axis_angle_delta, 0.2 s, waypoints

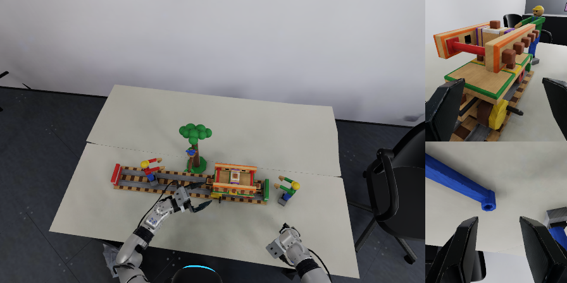R 264 -309 54, 38 -29 -88, 71 70 7, 36. L 364 20 121, 48 -88 -1, -88 -48 1, 70. Camera 49 -21 1073, 49 3 -87, 9 -100 1

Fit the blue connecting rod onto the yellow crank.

right position: 0.2 -0.8 -0.7; rotation: -0.88 0.47 -0.11 4.4; gripper: 3.5
left position: 0.0 0.0 0.0; gripper: 7.0
